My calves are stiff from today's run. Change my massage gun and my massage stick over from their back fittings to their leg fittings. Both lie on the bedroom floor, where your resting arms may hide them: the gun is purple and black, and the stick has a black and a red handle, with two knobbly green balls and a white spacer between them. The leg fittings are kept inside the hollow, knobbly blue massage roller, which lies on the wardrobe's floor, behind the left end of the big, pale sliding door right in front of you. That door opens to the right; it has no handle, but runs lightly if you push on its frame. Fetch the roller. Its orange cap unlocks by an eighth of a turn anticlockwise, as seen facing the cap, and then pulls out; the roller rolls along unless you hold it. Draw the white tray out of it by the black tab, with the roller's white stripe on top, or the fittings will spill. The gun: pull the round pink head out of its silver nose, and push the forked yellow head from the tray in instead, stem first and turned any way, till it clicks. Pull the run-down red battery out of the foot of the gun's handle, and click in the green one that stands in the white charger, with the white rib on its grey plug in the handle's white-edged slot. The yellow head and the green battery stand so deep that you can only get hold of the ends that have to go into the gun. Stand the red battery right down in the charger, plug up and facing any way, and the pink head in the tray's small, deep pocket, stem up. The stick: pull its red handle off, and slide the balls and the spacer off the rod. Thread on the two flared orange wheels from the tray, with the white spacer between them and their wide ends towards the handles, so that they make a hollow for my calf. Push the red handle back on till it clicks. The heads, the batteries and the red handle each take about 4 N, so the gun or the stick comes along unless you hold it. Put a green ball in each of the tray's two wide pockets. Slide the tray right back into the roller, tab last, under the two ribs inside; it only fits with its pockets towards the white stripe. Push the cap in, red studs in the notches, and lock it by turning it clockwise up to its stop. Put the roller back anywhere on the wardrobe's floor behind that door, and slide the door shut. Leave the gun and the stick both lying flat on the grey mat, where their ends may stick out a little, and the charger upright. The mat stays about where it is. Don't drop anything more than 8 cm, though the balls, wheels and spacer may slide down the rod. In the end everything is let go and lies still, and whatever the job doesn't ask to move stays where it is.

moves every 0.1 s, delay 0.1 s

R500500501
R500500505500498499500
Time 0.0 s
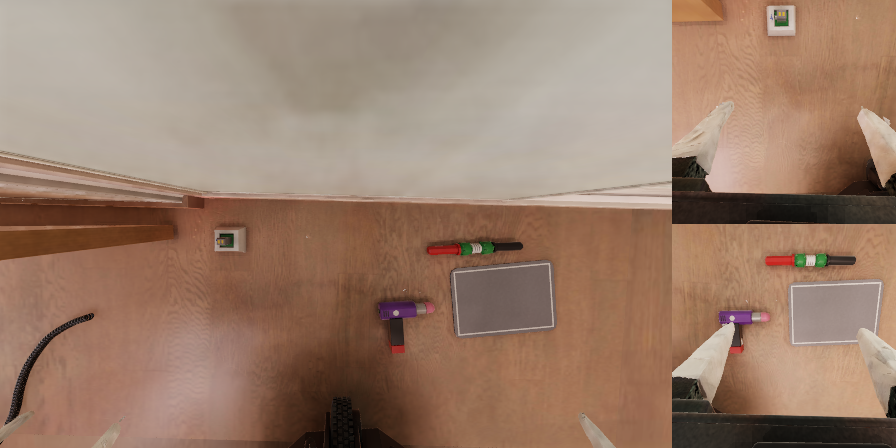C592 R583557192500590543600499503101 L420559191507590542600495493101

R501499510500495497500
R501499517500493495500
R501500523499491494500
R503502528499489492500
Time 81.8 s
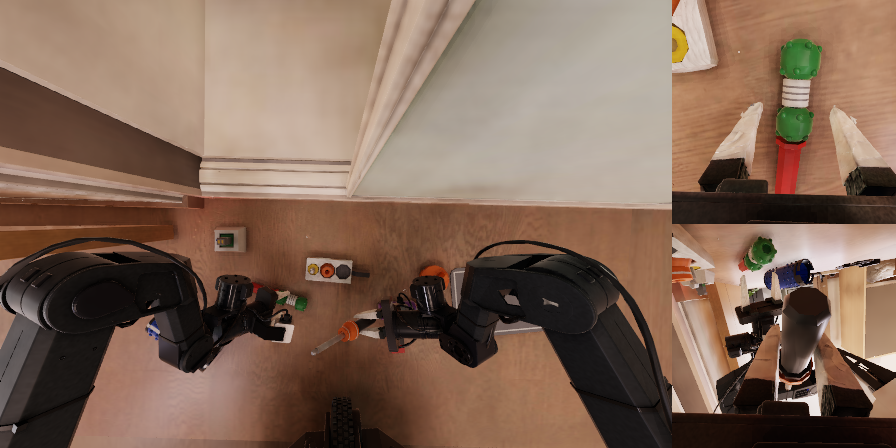C592 R510623185409536481513482403025 L462642191544589489473501404053

L514530493
L509519494499500501460
L503508495499500501460
L500501497500500500460
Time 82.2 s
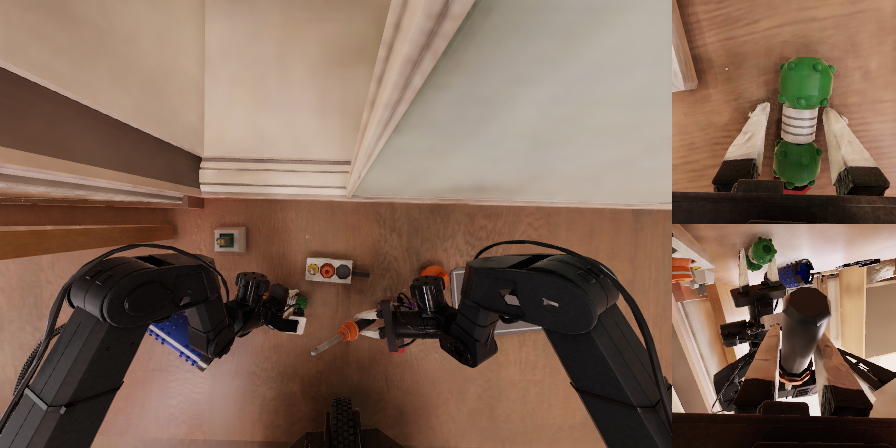C592 R510623185409536481513482403025 L466651190543590488473500404034

L500500500500500500474
L500500501500500500474
L500500501500500500474
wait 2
L500485501498499501490
L500469502495497502490
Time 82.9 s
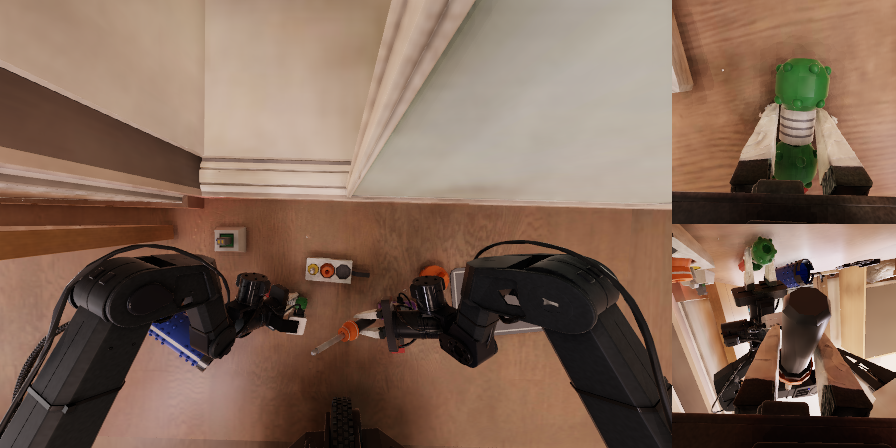C592 R510623185409536481513482403025 L466650189542590488474499404026

L502462503491495503490
L503465507489493504490
L505470508487492504490
L505472507485491505490
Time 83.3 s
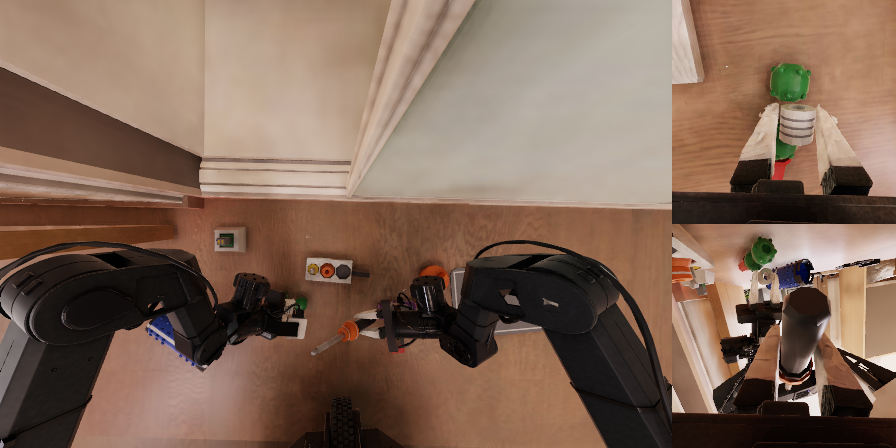C592 R510623185409536481513482403025 L466639188539589477482483403026

L506474507485491505490
L507475509486491505490
L506475507486491505490
L506476506486492506490
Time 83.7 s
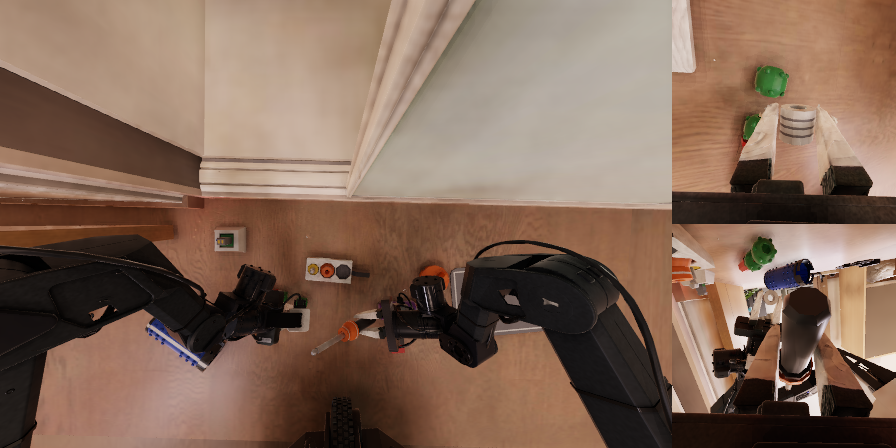C592 R510623185409536481513482403025 L468631187536586463495462408026

L506476505485492506490
L506476505485492505490
L505476505485492506490
L505476504485492506490
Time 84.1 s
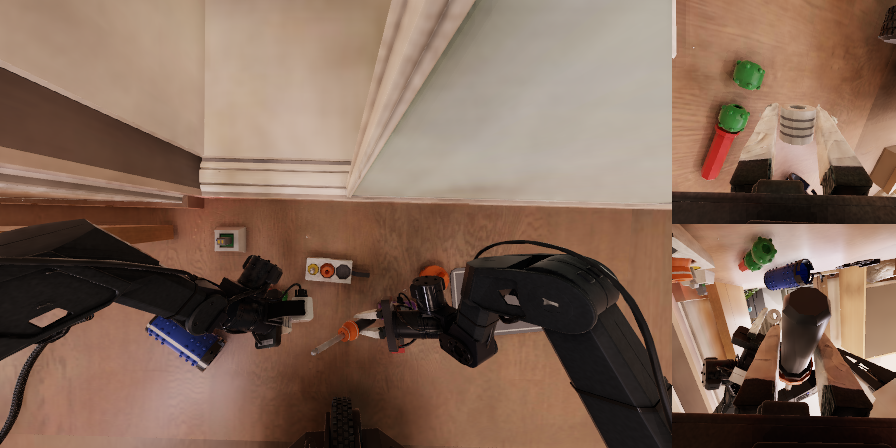C592 R510623185409536481513482403025 L469621187532578446512440421026

L506477504485492506490
L504477503484492506490
L504478503484492506490
L504479502484492507490
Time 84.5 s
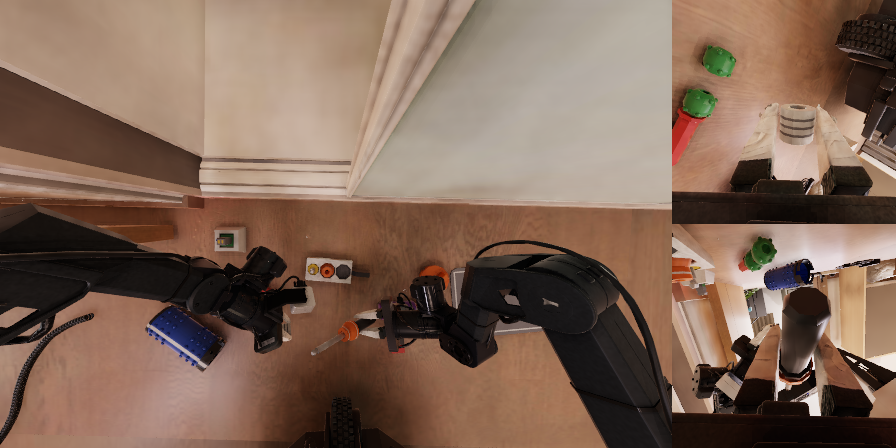C592 R510623185409536481513482403025 L470612187532567433527426439026

L504480502484492507490
L504480501484492507490
L503481500484492507490
L503482500484492507490
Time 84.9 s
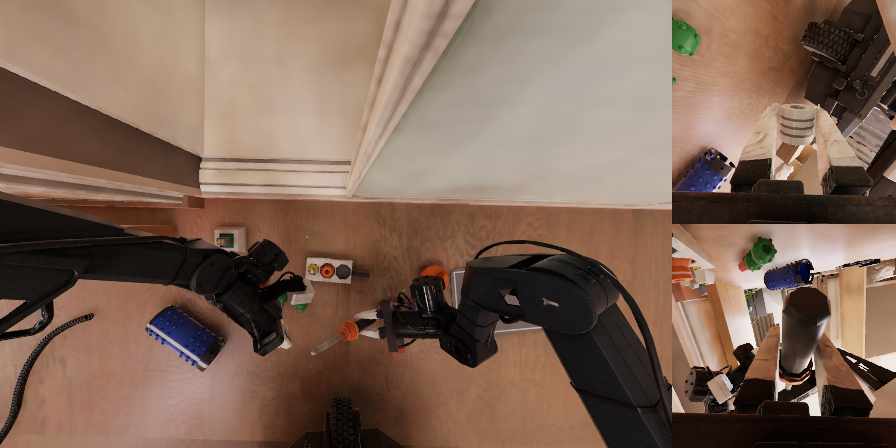C592 R510623185409536481513482403025 L472604187535554423542418461026

L503483500484492507490
L504484500484492507490
L504486499483492507490
L504486499483493508490
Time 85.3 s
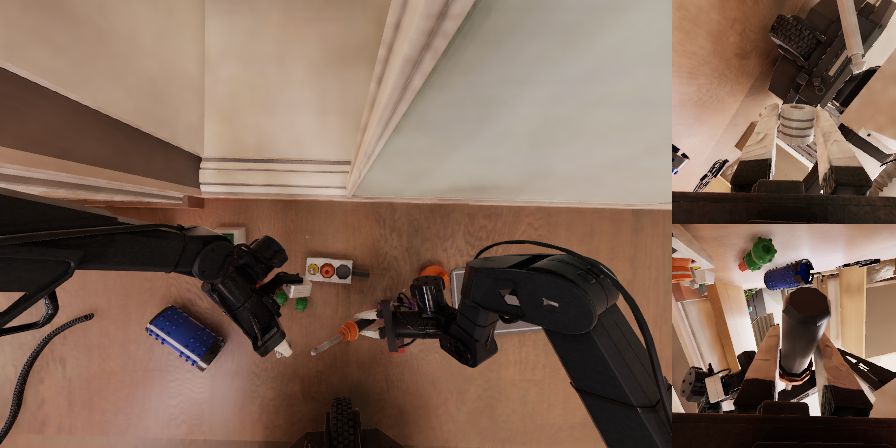C592 R510623185409536481513482403025 L474596187540540417553416485026

L504487499483493508490
L505486499483492507490
L505487499483493508490
L505486499483493508490
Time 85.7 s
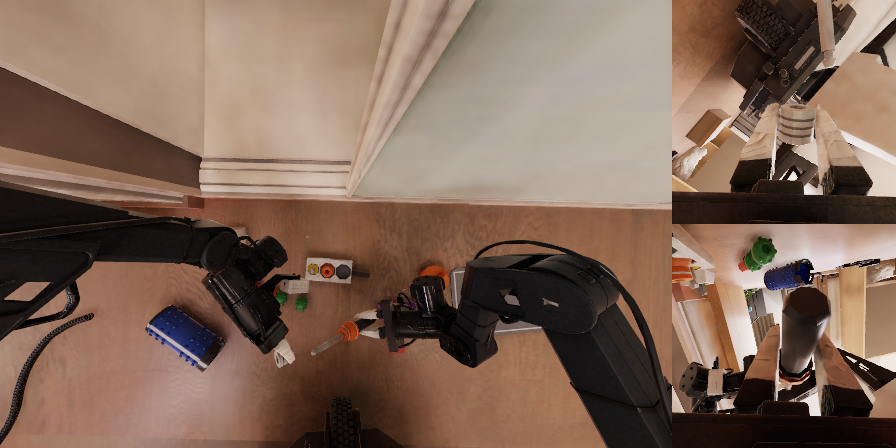C592 R510623185409536481513482403025 L476590187546524414562422511026

L506487500484494508490
L506488500484495507490
L507493500488496505490
L507497499491497504490
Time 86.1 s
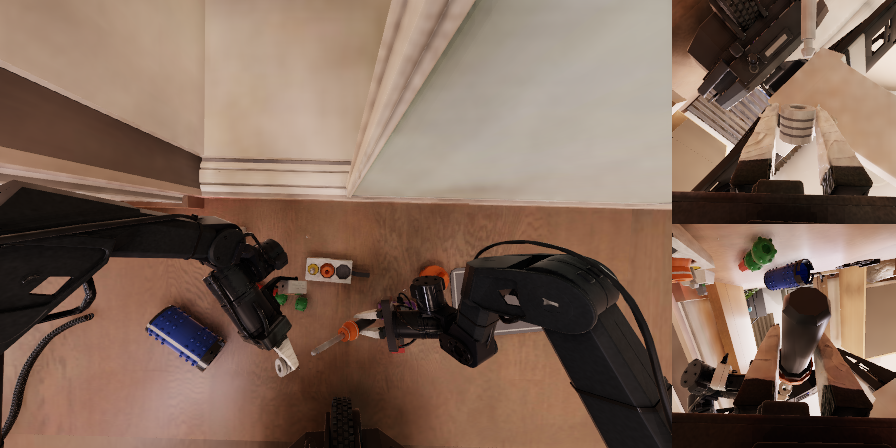C592 R510623185409536481513482403025 L478585187551511415567433532026

L508502499494498503490
L507505499497499501490
L507506498
L506506498
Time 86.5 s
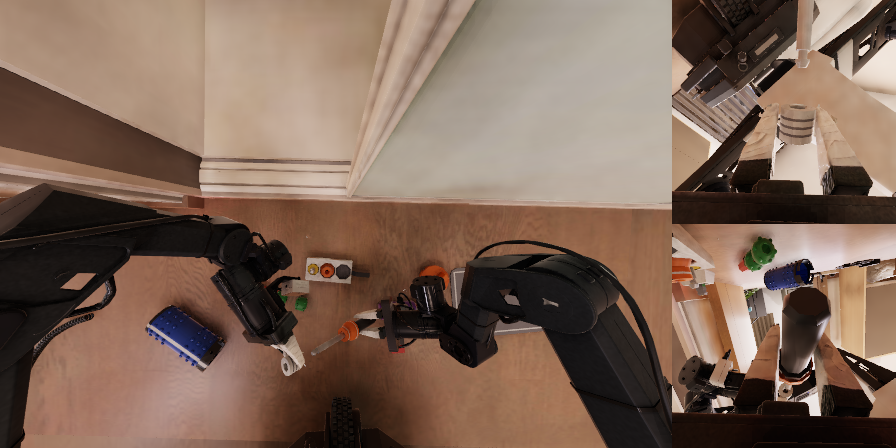C592 R510623185409536481513482403025 L481585187553507415569438538026

L506505499
L505505499
L505505499
L504504499
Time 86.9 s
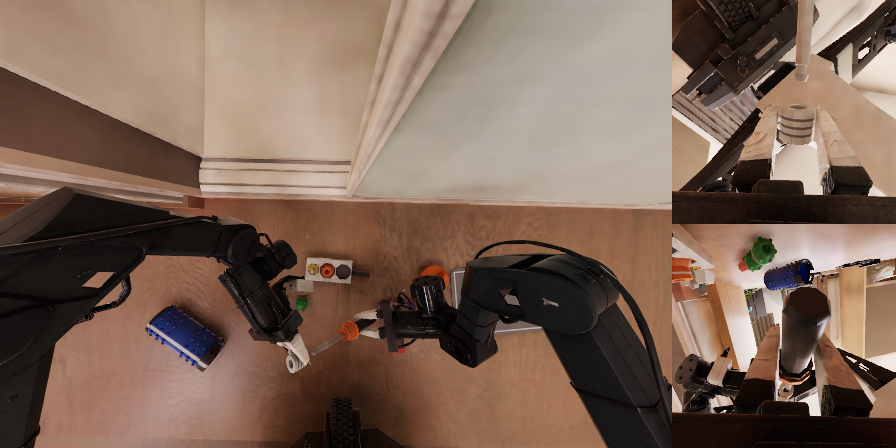C592 R510623185409536481513482403025 L483587187553507415569438538026

L503502499
hold
hold
hold
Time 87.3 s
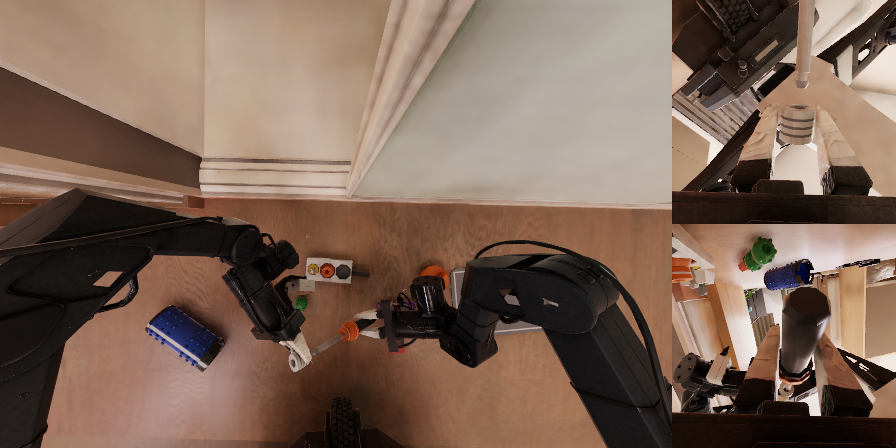C592 R510623185409536481513482403025 L483588187553507415569438538026

L504502500499500501490
L506505499
L508507499
L508508498500501501490
L509510498
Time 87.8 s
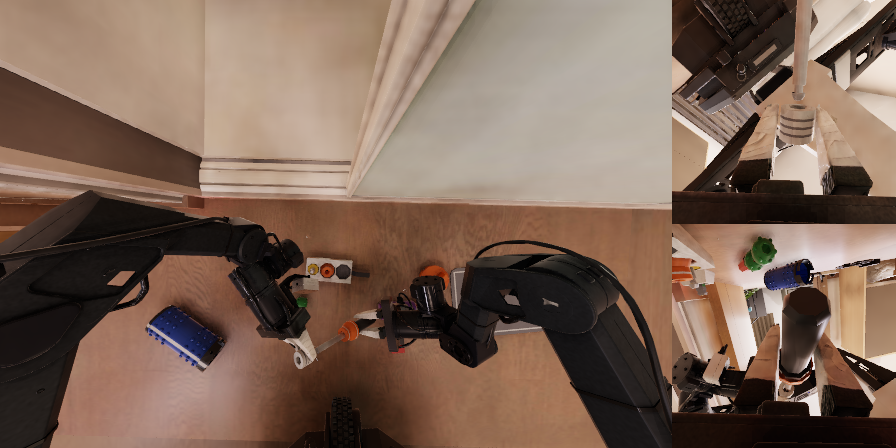C592 R510623185409536481513482403025 L486590187553507415569439539026

L509510498
L507509498
L506508499
L505506499
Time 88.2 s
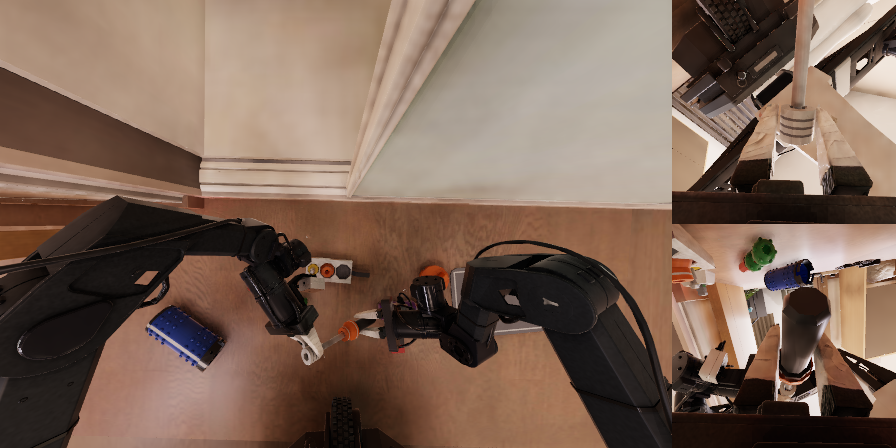C592 R510623185409536481513482403025 L488593186552507415570440538026

L505506499
L505506499
L505506499
L505505500
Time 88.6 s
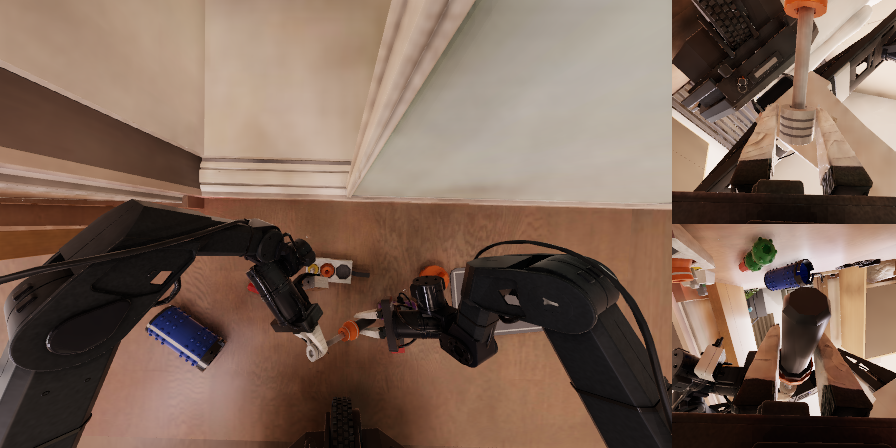C592 R510623186409536481513482403025 L490595186552507415570440538026

L503503500
hold
hold
hold
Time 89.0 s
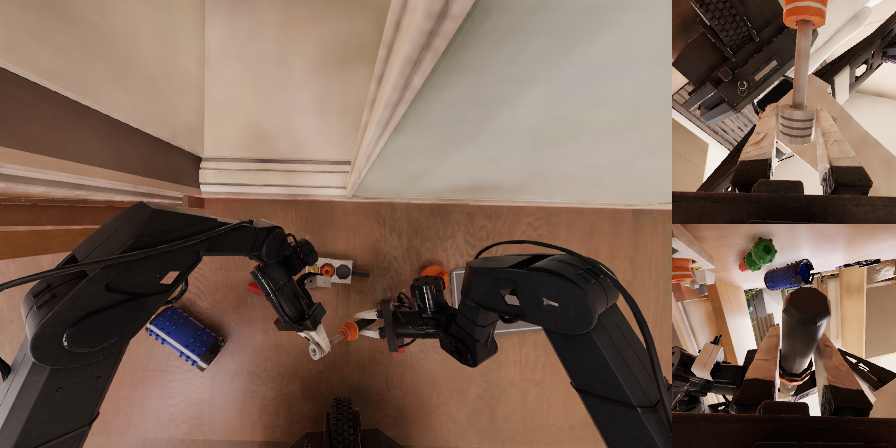C592 R510623186409536481513482403025 L491596186552507415570440538026

L500500500500500500527
L500500500500500500527
L500500500500500500523
L500500500500500500506
hold
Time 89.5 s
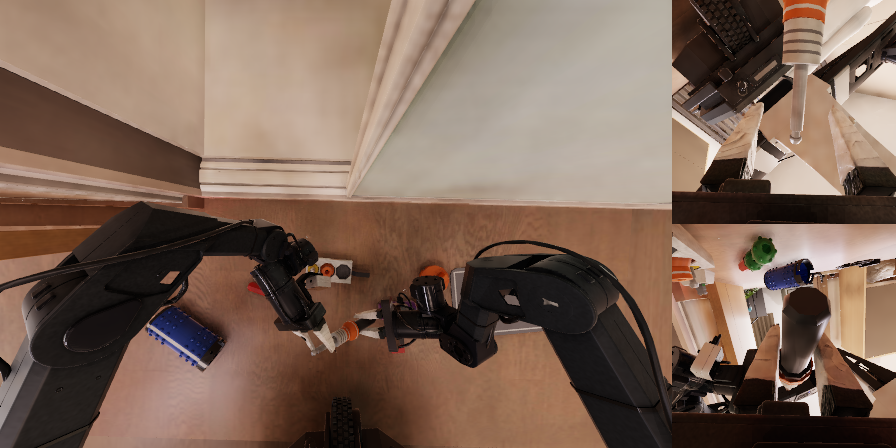C592 R510623185409536481514482403025 L491596186552507415570440538051

hold
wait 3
L492500512501500499500
L484499525502500499500
L486502524
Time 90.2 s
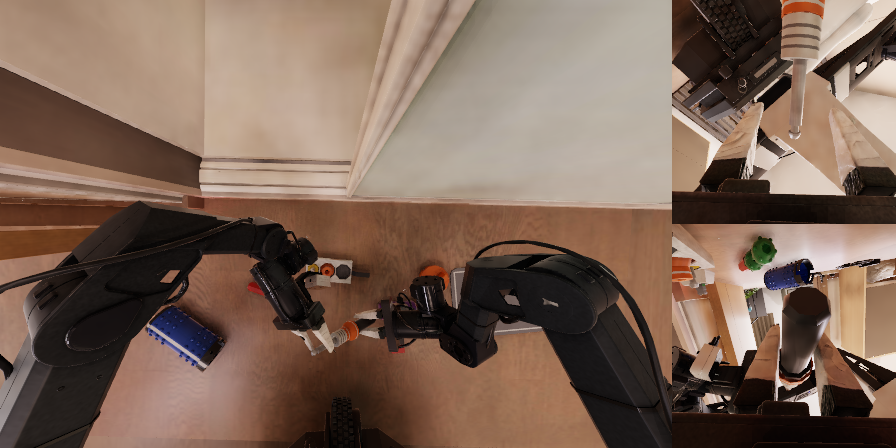C592 R510623185409536481514482403025 L490595188552506415570439538052

L488505521506499497500
L489506518510500494500
L490510515514499493500
L493512512517499492500
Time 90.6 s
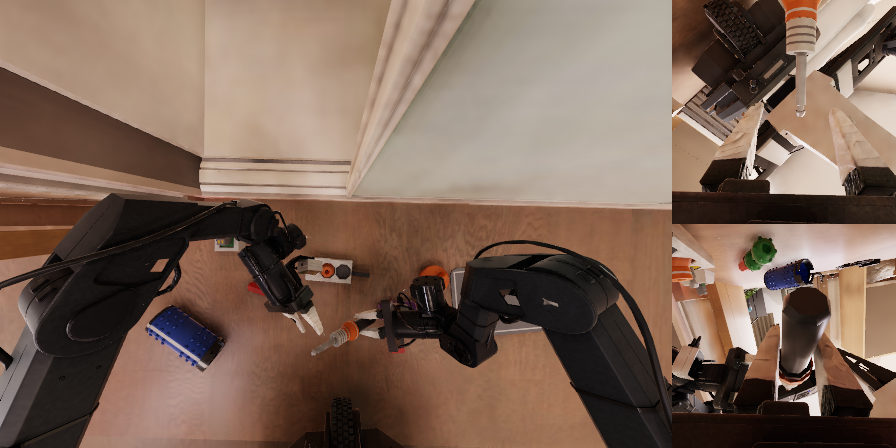C592 R510623185409536481514482403025 L485597195552511416566432532052

L495512509518499491500
L495511507518500490500
L495512506518500490500
L495512506518499490500
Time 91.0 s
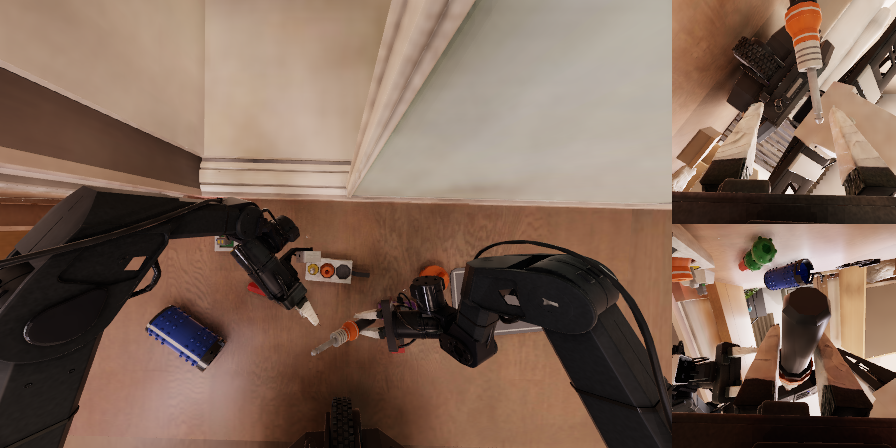C592 R510623185409536481514482403025 L484602198555524420555418514052

L494512506518499491500
L494511506518500491500
L495511507518500491500
L495511507518499491500
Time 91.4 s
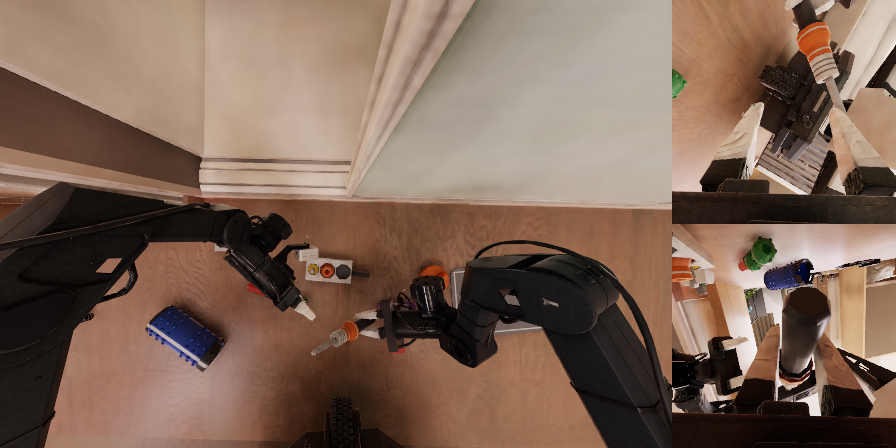C592 R510623185409536481514482403025 L483608201560534428543410493052

L494512506518499490500
L494511505517500490500
L495511505517500491500
L495512505517499491500
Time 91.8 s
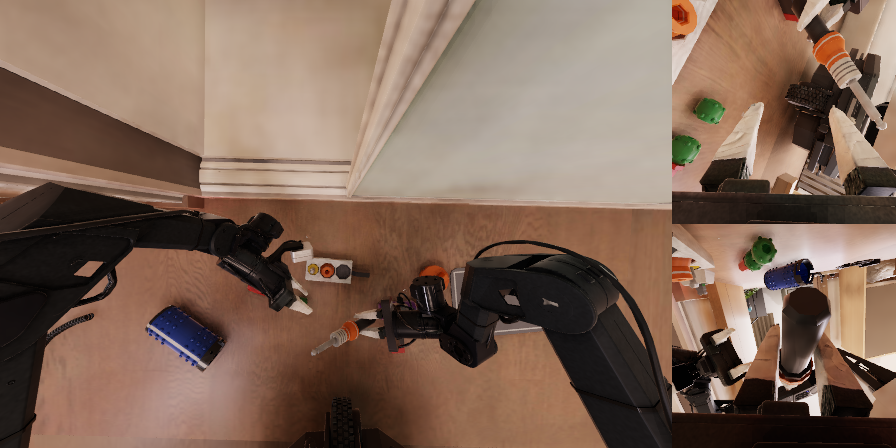C592 R510623185409536481514482403025 L482613203565542437530409470052

L495512505518499490500
L494512505518499491500
L494511504517500491500
L494511504517500491500
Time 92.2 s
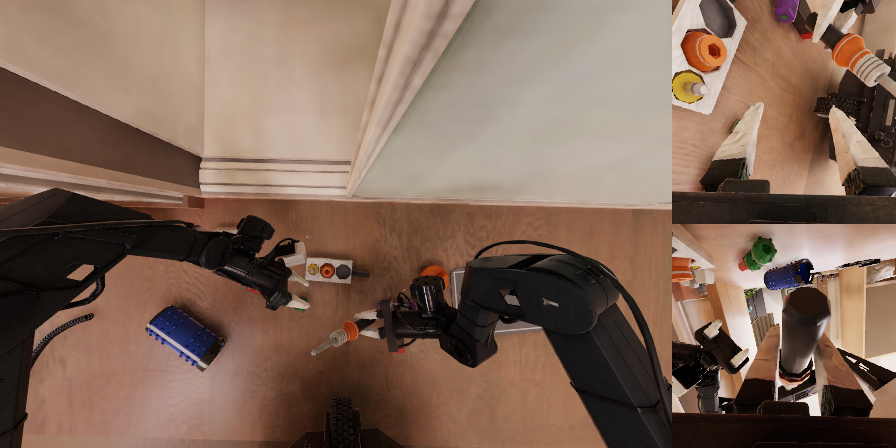C592 R510623185409536481514482403025 L481618205572547449517416448052

R501502506504496498490 L495512505517499490500
R502503511509493495490 L495513503517499490500
R501503518512493493490 L494514502517500491500
R499502521514493494490 L494514500516500491500
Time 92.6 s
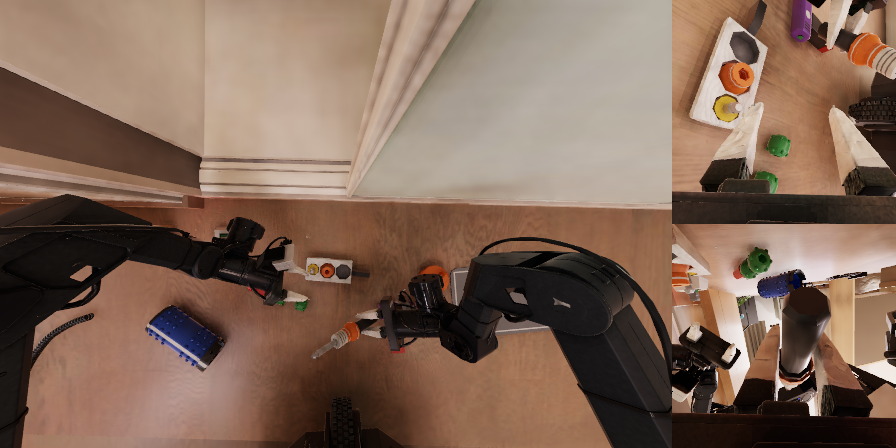C592 R511624185411540477519485403025 L480621209579547461508429430052

R498501518513493495490 L494514501516500491500
R499501517512493495490 L494515501516500491500
R499501517513493494490 L494515500516500491500
R499501518513492494490 L494515499516500491500
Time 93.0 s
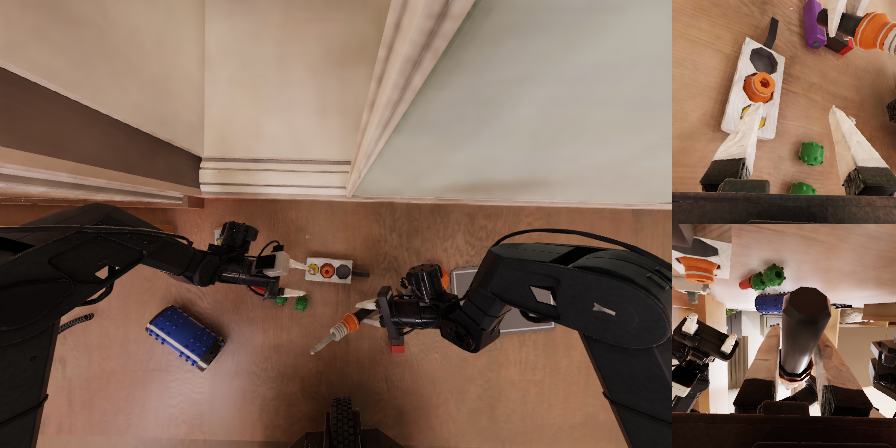C592 R512626192419554476529502404025 L479626212586543473498451413052

R498501518512492494490 L495515499516500491500
R499501518512493494490 L495516500516499491500
R498501518513493495490 L495516500516499491500
R499501516513492495490 L494516500516500491500
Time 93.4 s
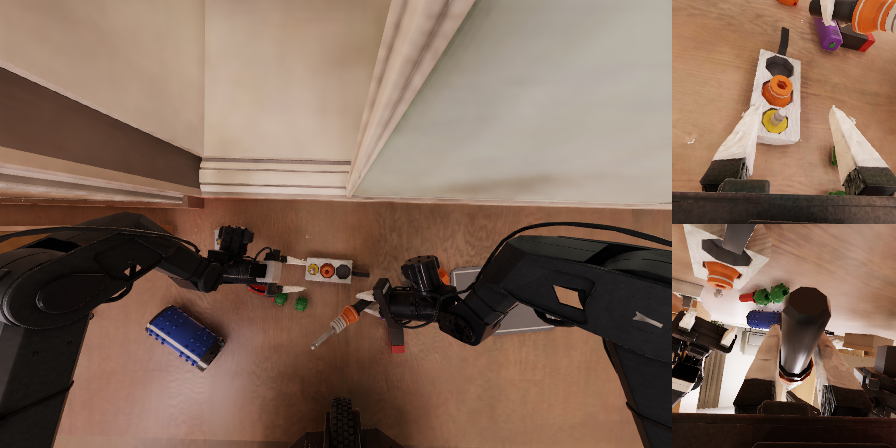C592 R512628197427565478540514410025 L478630214592536483493473404052

R499502517512492494490 L497516500515500492500
R499501516511493495490 L500515501513500493500
R498500512508496497490 L501511499508500496500
R498499508505498498490 L503508498504500498500
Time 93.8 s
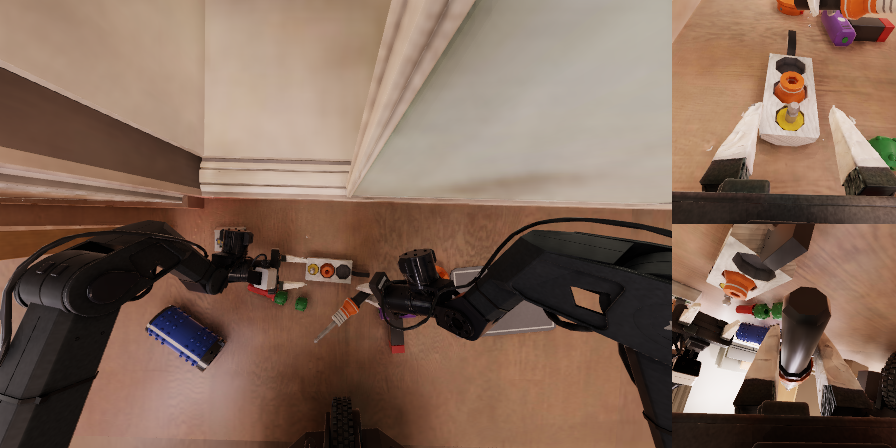C592 R513629202435573481551524417025 L477635215595528489491493401052

R498500506505498498490 L504506499503500499500
R498499507505497498490 L505504500
R498499506504497499490 L506503499502500499500
R498499508504498499490 L506503499503500499500
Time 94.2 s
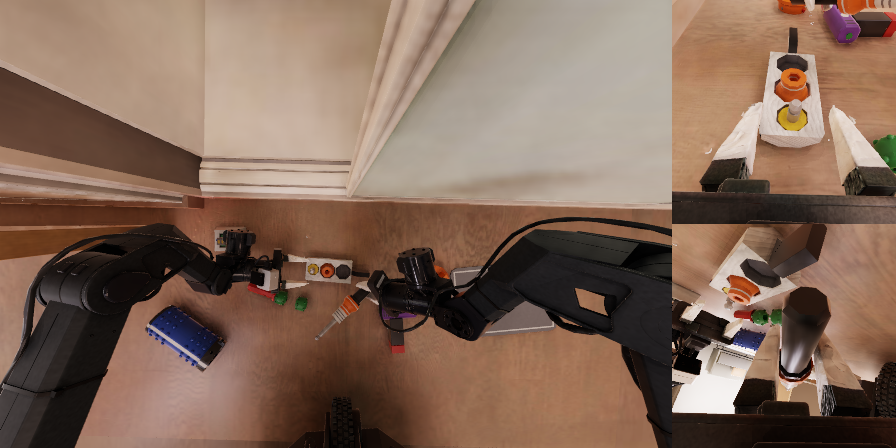C592 R513630204438577483554527420025 L479636214596527490491497400052

R499500507504498498490 L506504499
R498499505503498499490 L505504499502500499500
R497498503 L503502500
R498499502
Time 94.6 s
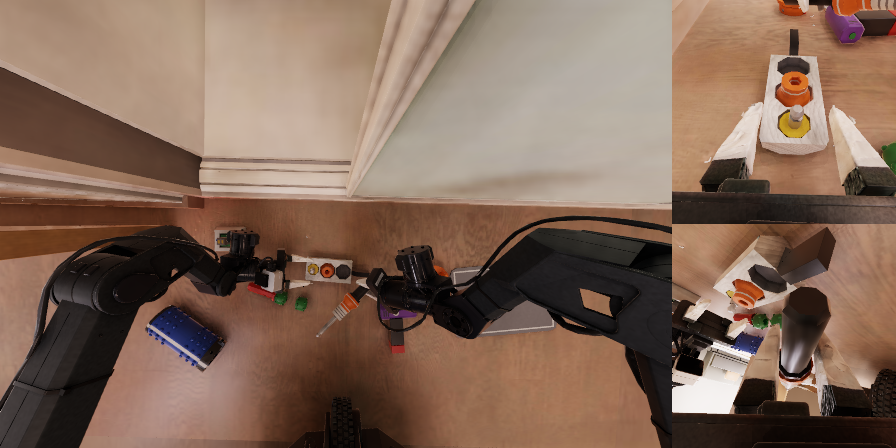C592 R513630205440578485557529423025 L481638214596526491490500400052

R499499502
R499499502
R499499502
R499499502
hold
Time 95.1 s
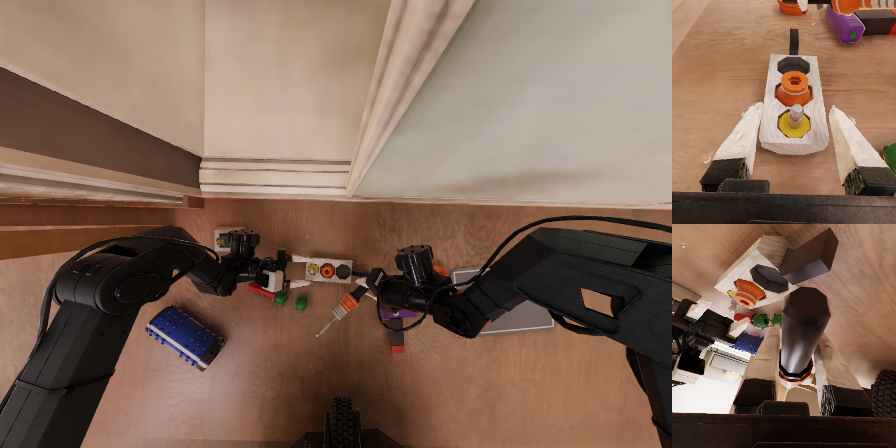C592 R513630206440578485557529423025 L481638214596526491491501400052

hold
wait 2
L508503499
L515505499499500500500
L521506497
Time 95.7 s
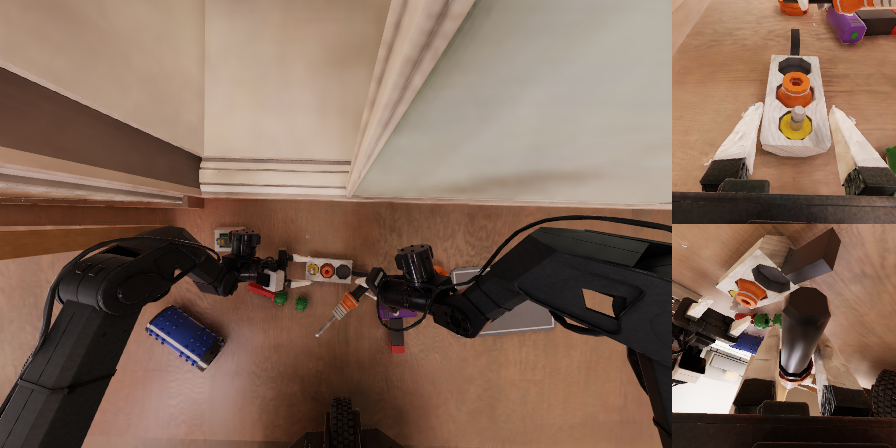C592 R513630206440578485557529423025 L482638215596526491491501400052

L521506497
L521506497
L521506497
L513504497500500500460
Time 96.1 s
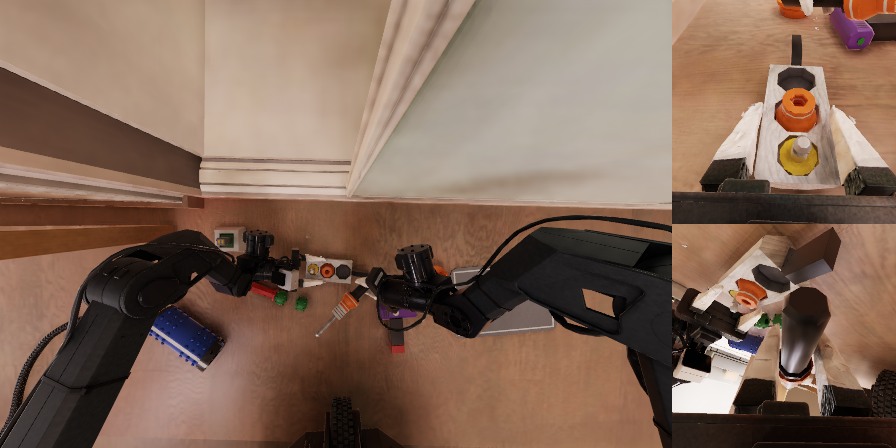C592 R513630206440578485557529423025 L490640214596525491491500400052

L505502498499500500460
L500501499499500500460
L499501500500500500472
L499501500500500501472
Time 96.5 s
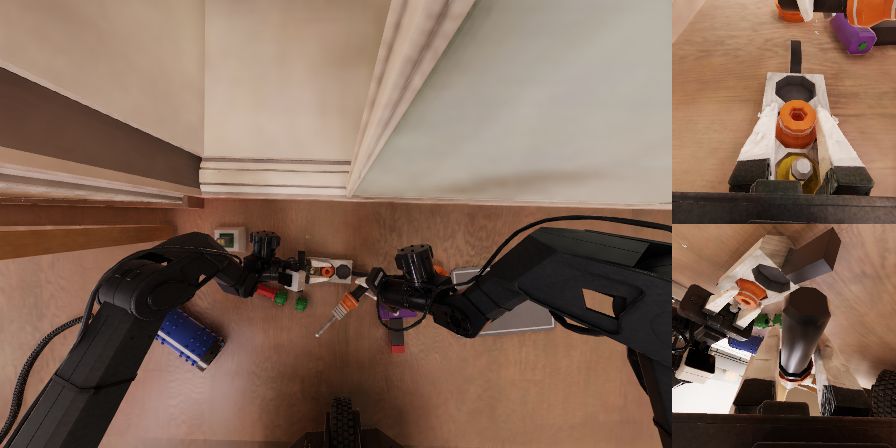C592 R513630206440578485557529423025 L493640214597524491490500400028

L499501500500499501472
hold
hold
L499491499
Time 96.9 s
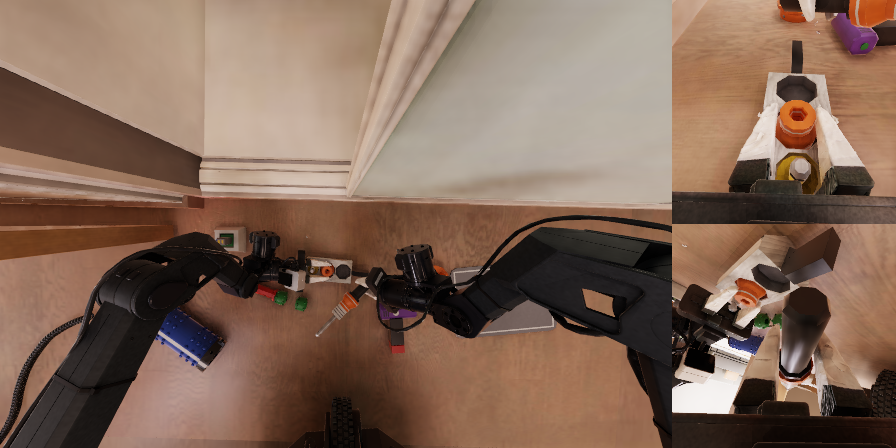C592 R513630206440578485557529423025 L493640214597524491491501400028

L499480499
L494470495496500503490
L491465495494500505490
L486468492490500508490
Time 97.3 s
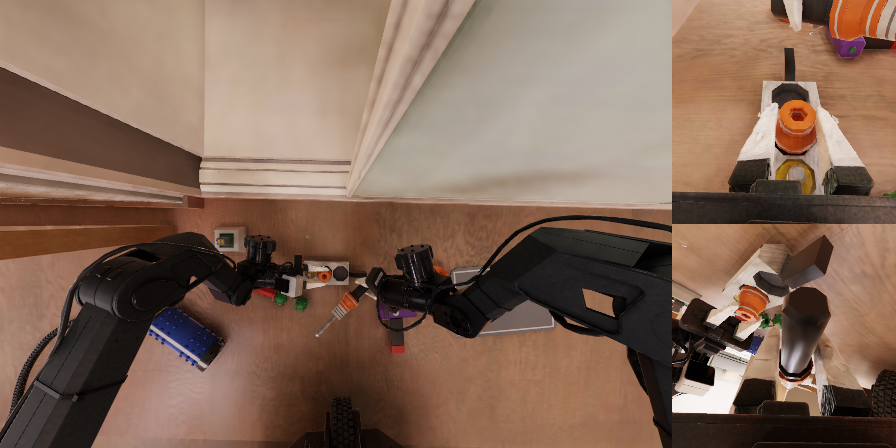C592 R513630206440578485557529423025 L491635211595529490491496400028

L483472490488500510490
L483475488487500511490
L484477486486501512490
L486478486486501512490
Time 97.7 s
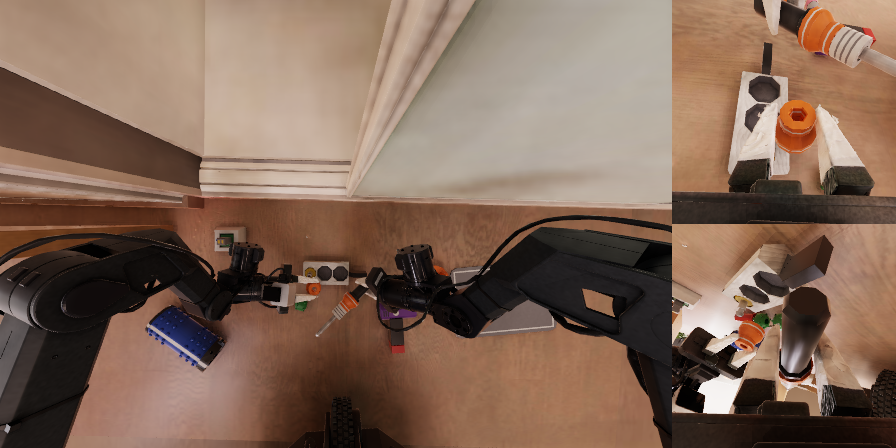C592 R513630206440578485557529423025 L484627205590541484493477403028

L488477487486501512490
L492478487486501512490
L495478487486501512490
L496480488486502512490
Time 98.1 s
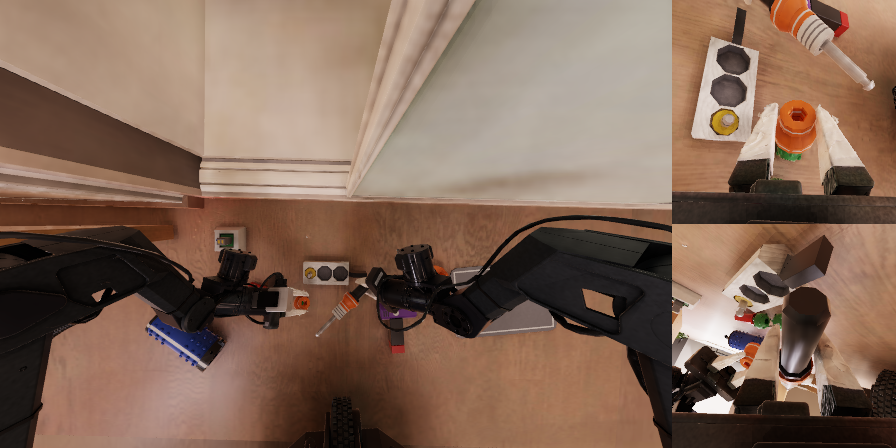C592 R513630206440578485557529423025 L479622198580553473498457410028

L497481489486502512490
L498483491487502513490
L500485491488502512490
L501487491487502512490
